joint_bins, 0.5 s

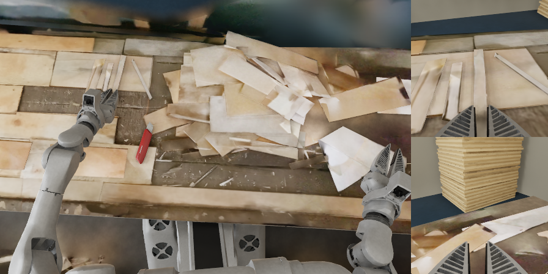R joints -139 2 47 -164 51 -28 -24, 297 -542 241, 77 -53 -34, -57 -82 0, 20. L joints 69 47 9 -102 -47 39 1, 644 311 24, 78 -19 -60, -24 -97 0, 14. Camera 86 14 1151, 30 -3 -95, -7 -100 1

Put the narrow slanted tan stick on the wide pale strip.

128 128 128 128 128 128 128 43 128 127 128 127 128 129 130 62
